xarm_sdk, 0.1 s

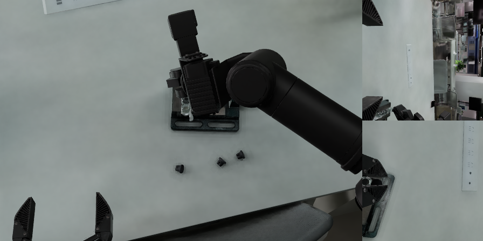R 593 -44 86, 48 3 -87, 5 -100 -1, 15. L 371 216 227, 96 -15 -24, -15 -99 2, 108. Camera 158 66 1095, 31 -7 -95, -22 -97 0
right.set_servo_cartesian([593.0, -44.2, 86.2, -179.6, -29.1, 2.9])
right.set_gripper_position(117)
left.set_servo_cartesian([371.0, 216.5, 226.6, 176.0, -75.8, -4.9])
left.set_gripper_position(850)

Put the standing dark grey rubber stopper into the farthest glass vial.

right.set_servo_cartesian([593.6, -45.8, 85.8, -179.8, -29.1, 3.0])
right.set_gripper_position(0)
